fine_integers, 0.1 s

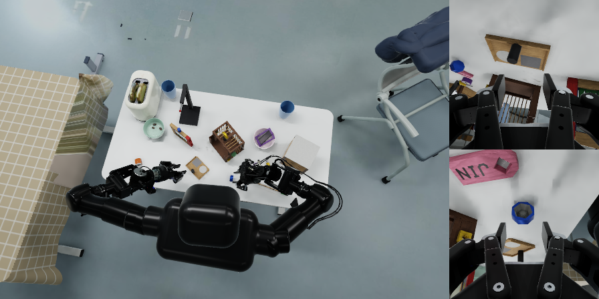R 267 -78 57, 0 58 -81, -100 0 1, 47. L 266 197 87, 40 -54 -74, 61 76 -23, 46. Camera 10 -71 1444, 28 5 -96, 14 -99 -1
26705,-7804,5733,-18623,18730,6033,4725,26644,19714,8698,7214,23828,-5770,4647

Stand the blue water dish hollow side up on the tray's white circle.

26905,-7921,5821,-18734,18667,5886,4774,26154,25458,8592,4802,24891,-4735,4776
